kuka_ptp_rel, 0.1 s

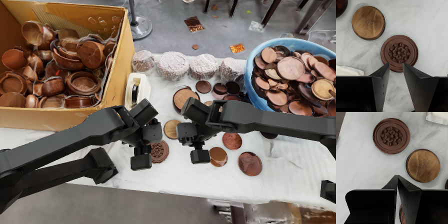R joints 5 133 111 -46 -11 -26, 124 123 56, -8 41 -91, 98 20 0, 0. L joints 1 53 30 -52 9 30, 98 255 63, 6 -31 -95, -98 -20 0, 24. Camera -60 178 657, 44 3 -90, 9 -100 1

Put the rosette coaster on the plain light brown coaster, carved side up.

R: PTP_REL {A1 0.46, A2 2.34, A3 2.74, A4 -0.50, A5 -0.05, A6 -0.24}
L: PTP_REL {A1 1.22, A2 -3.11, A3 -2.36, A4 -0.75, A5 -0.10, A6 0.77}
L: GRIP(23.7)
